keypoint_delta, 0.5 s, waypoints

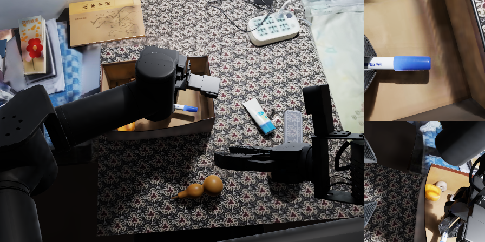R 92 569 116, -72 66 21, 68 64 34, 48. L -31 804 314, 1 100 0, -19 0 -98, 15. Camera 842, 0 95 31, 100 0 0

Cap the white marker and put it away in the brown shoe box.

R500500500497497499503503502 L500512499502500515496500486
